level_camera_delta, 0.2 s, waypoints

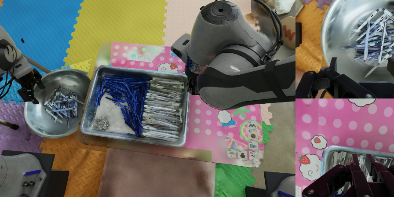R 126 621 285, 0 100 0, 0 0 -100, 21. L -527 764 316, 5 94 -34, -8 34 94, 89. Camera 984, -4 93 36, 100 5 0

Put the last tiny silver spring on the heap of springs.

R585507509500518500501 L500500500500500500500
